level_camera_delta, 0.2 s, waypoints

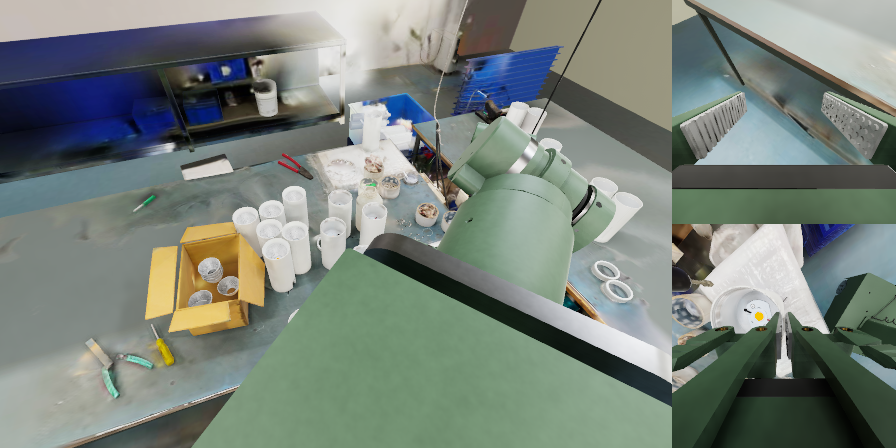R 395 726 567, 0 100 0, -23 1 -97, 4. L -692 798 -118, -61 69 39, 53 -1 85, 85. Base. Head -58 48. Camera 904, 0 74 67, 100 0 0

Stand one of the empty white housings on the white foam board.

R500507499500500500496 L500500500 B500500501
